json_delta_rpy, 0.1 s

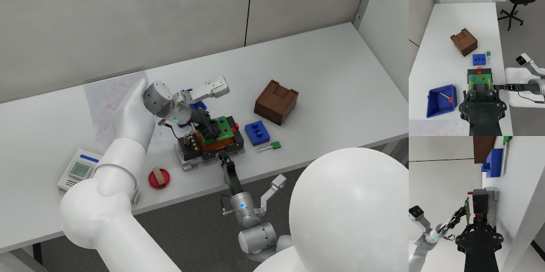R 489 15 60, 100 3 1, 0 0 -100, 11. L 556 21 119, 5 -64 -77, -100 -6 -1, 26. Camera -76 235 1119, 51 -15 -84, -28 -96 0

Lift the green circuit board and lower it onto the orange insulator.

{"right": {"position": {"x": -4.8, "y": -0.3, "z": 0.4}, "grip": 0.16}, "left": {"position": {"x": 0.3, "y": 0.4, "z": -0.6}, "grip": 0.00}}
